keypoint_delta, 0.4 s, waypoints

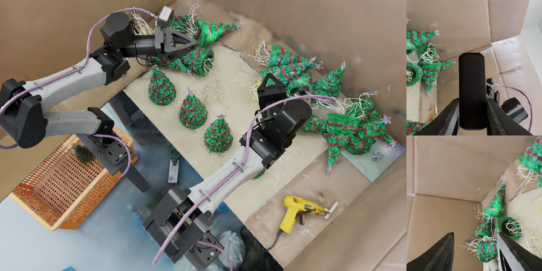R 177 689 412, 3 26 97, 28 93 -25, 37. L -31 657 511, 100 -3 2, -2 -97 -25, 22. Camera 989, 0 93 36, 100 0 0

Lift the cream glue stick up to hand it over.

R571523464573603464588563413 L416527506467535627452487625
